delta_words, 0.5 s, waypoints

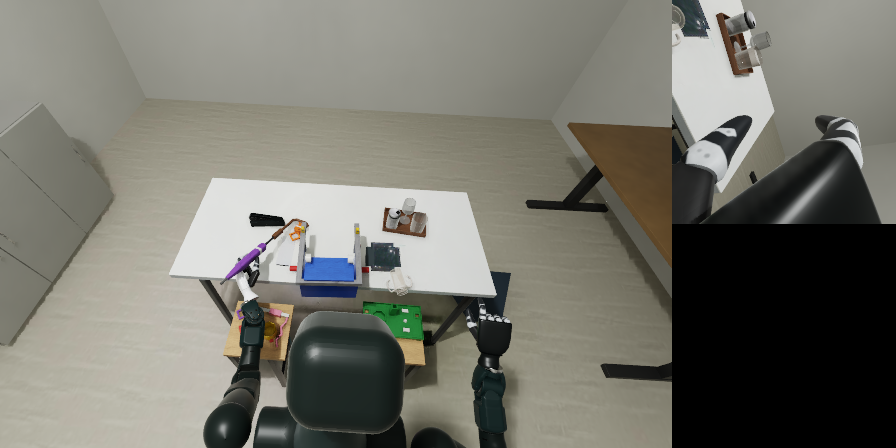R 447 871 386, -5 16 99, 27 -95 16, 51, tips 10 62 189, 26 129 188, 7 87 132, -14 98 127, -34 112 121. L -299 1006 639, 35 -40 85, -91 5 40, 29, tips 10 99 184, 1 136 195, 15 94 146, 37 102 140, 57 114 132. Camera 1134, 2 78 62, 100 -2 0

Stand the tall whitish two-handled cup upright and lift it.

R open 5t500501500i500500500 L left 112 down 3 near 106 cw 6 tipleft 1 close 19
